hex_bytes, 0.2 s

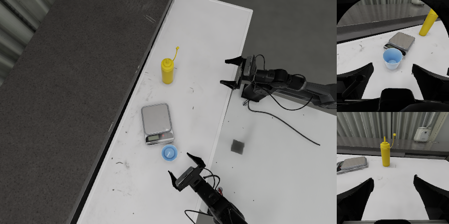R 268 711 384, -91 28 30, 29 -8 95, 100. L 50 740 -35, -56 56 61, 74 0 67, 100. Camera 855, 0 97 25, 100 0 0

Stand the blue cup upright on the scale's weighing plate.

8008008008008008000007C07F79817FD7F7800000
